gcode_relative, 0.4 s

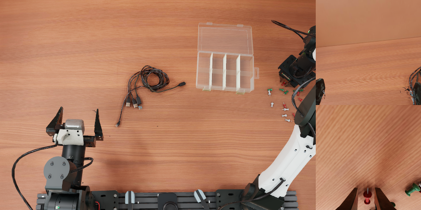R 391 -421 13, -2 1 -100, -74 -67 1, 18. L 244 240 174, 100 -3 -9, -4 -99 -13, 93. Camera 43 19 881, 30 1 -96, -1 -100 -1

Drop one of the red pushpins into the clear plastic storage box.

T1 G91 G1 X3.1 Y-1.0 Z6.3 A-0.6 B0.0 C-0.1 S0.0
